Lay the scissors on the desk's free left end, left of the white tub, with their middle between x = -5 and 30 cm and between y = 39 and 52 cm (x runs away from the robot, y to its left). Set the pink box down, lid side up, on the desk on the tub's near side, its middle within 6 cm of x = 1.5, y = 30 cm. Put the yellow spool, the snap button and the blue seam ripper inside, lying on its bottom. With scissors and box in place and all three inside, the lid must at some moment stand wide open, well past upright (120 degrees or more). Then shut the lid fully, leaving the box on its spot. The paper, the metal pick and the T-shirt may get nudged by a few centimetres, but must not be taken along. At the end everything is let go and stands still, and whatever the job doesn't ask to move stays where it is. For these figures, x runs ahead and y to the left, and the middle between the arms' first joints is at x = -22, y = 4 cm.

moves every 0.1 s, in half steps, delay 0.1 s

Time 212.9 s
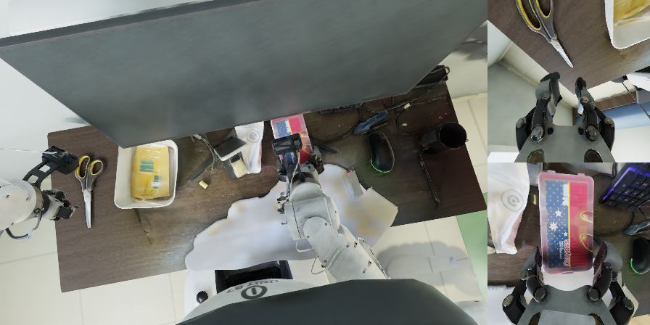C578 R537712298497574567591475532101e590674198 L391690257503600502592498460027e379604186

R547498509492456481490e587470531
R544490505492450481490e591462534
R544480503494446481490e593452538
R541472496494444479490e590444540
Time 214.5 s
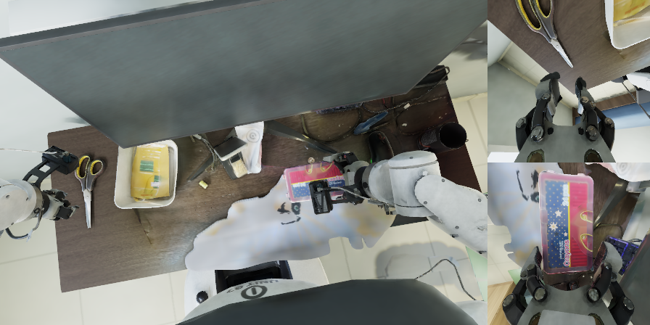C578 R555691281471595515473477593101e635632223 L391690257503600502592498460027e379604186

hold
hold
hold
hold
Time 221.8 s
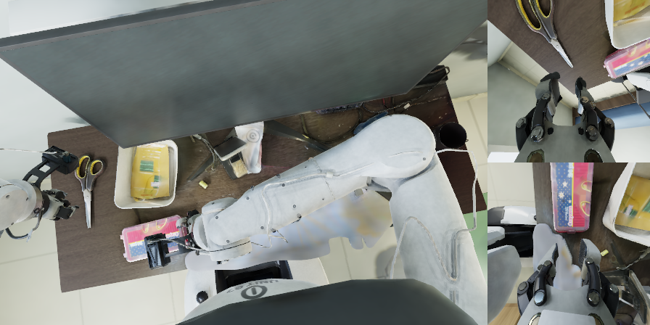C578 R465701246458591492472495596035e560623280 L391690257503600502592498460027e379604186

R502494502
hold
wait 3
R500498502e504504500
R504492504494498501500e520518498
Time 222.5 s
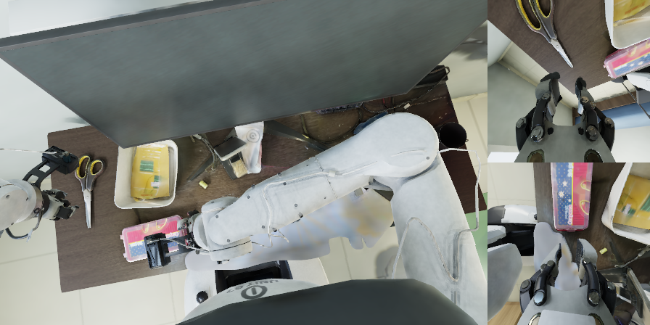C578 R465699246459591492472495596027e561623281 L391690257503600502592498460027e379604186

R509486509488498503500e543538494
R520484524483500504500e566554487
R534486542483500506500e585566479
R558494564485502505500e600570466
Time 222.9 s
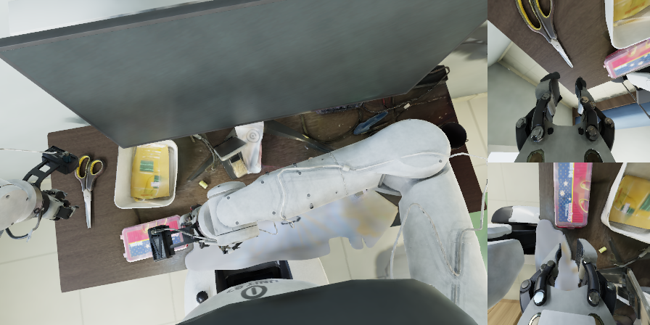C578 R469696251457588483468503595027e573631278 L391690257503600502592498460027e379604186

R588510584492504501500e609568453
R618526599496506496500e617562440
R652544604503506488500e618550428
R680554605508506481500e615534422
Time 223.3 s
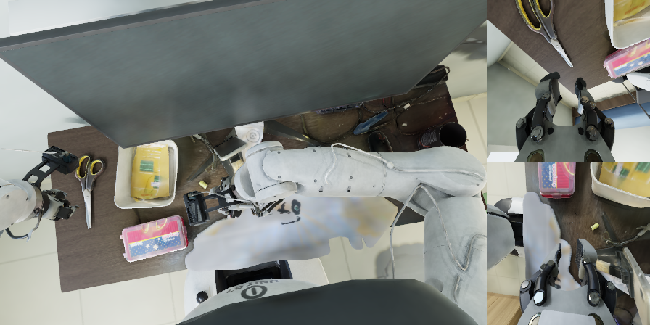C578 R492700270459589482469505595027e594642267 L391690257503600502592498460027e379604186

R701558596511504475500e609516421
R708552584513502471500e597502424
R702542567513502469500e582490430
R678530551513500469500e564484442
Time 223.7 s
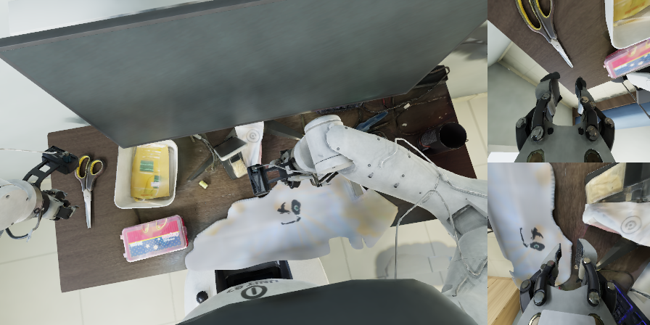C578 R532709288477597491469502595027e613644254 L391690257503600502592498460027e379604186

R637518533511498475500e547484459
R583508517506498485500e527490475
R536504504501500494500e511496489
R508502499
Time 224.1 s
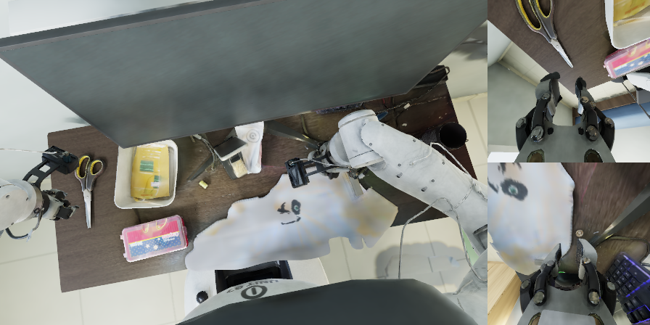C578 R551711292489599496468500595027e620642248 L391690257503600502592498460027e379604186

hold
hold
hold
L524502482494512503540
L548504467489524507540
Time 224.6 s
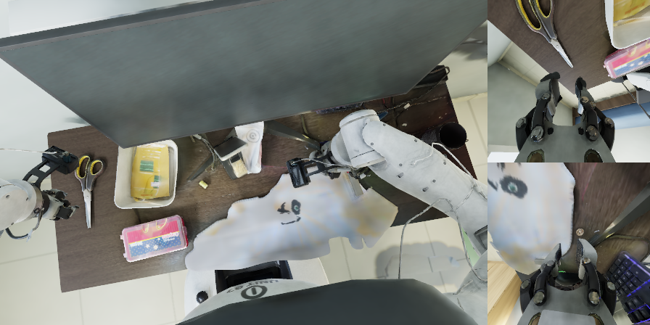C578 R551711292489599496468501595027e621642247 L392690256502600500591498458038e379604186

L545504473491522505540
L545504471491522505540
L552504463489526509540
L545504471491520505533
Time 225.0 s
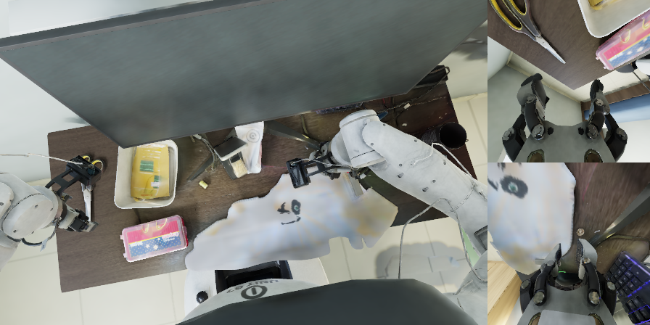C578 R551711292489599496468501595027e621642247 L401690250496600493582499443098e379604188

L545506471491520505518
L552506465489526509507
L547506473489522505500
L549506477491522507500
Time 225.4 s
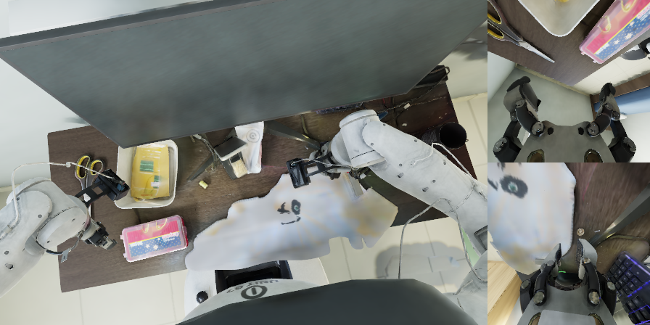C578 R551711292489599496468501595027e621642247 L409691245491599489574499433115e379605191

L557510474489526511500
L548508479491520505500
L546508487493522507500e513486564
L556510488491526513500e526472597
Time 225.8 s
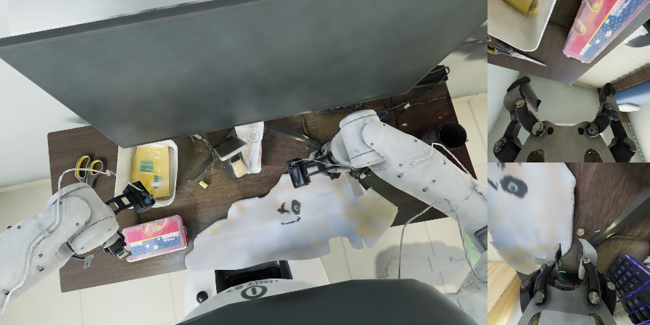C578 R551711292489599496468501595027e621642247 L418692241484597484564498423115e381607200

L543506492493522509500
L540508498495522512500
L555516498492526515500
L544512499495520510500
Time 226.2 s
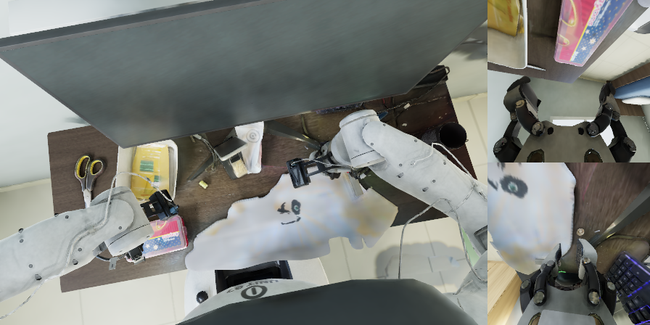C578 R551711292489599496468501595027e621642247 L430695240472594483549499413115e387604218

L536510502495518510500
L540512502495518512500e564486581
L544512503495520512500e572486584
L522506504497512508500
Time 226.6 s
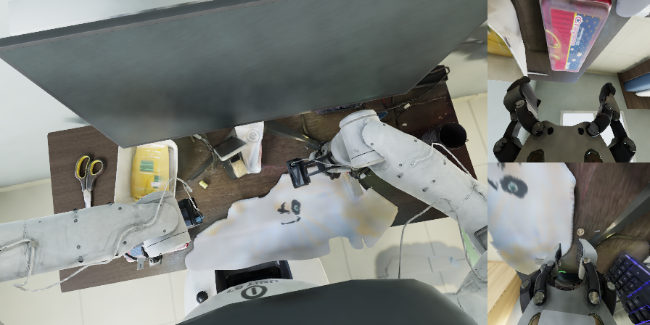C578 R551711292489599496468501595027e621642247 L437697240465592483539498408115e397602232

L518506504497510506500
L520506502497508506500e548484541
L524506499497508506500e556476544
L513502507499508508500
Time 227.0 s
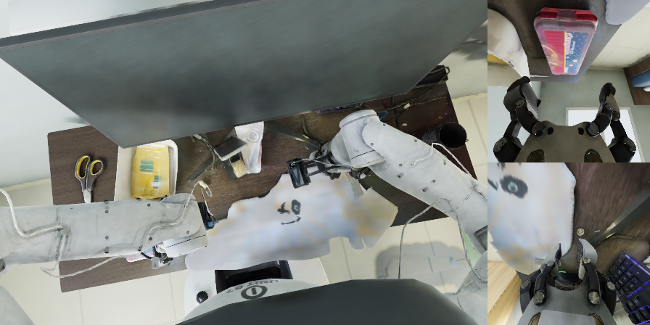C578 R551711292489599496468501595027e621642247 L443698240459590484532497405115e406601241

L512504505499508506500
L510504501500506504500
L510504499e542472523
L510504501498504502500e548462525
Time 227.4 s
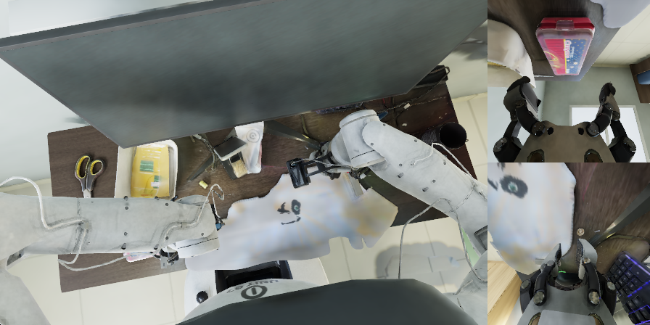C578 R551711292489599496468501595027e621642247 L445699240457589484529497404115e412599246

L505500509499506506500
L504502504500504504500
Le523484508
Le517484506
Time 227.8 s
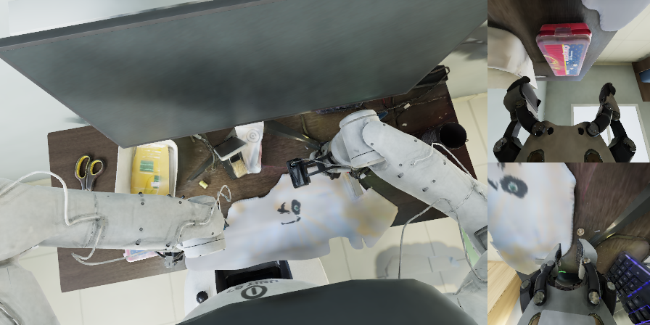C578 R551711292489599496468501595027e621642247 L447699240455588484526496404115e419595249

L497498506
hold
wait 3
L498508498498500504500e515504508
L496530496493500513500e550516521
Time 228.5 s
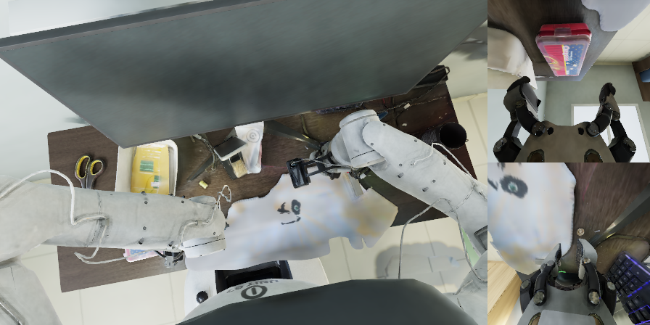C578 R551711292489599496468501595027e621642247 L447699241454587485526497404115e425594251

L494554495488498523500e591532534
L500568502489500527500e621546535
L507568513495502528500e630548524
L514558518500504522500e615544512
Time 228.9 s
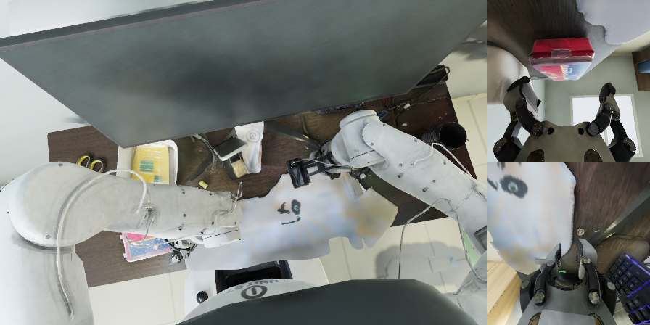C578 R551711292489599496468501595027e621642247 L447711241440577479528495404115e441600255

L514538516501504512500e576530502
L507516507e532514499
L500504502
hold
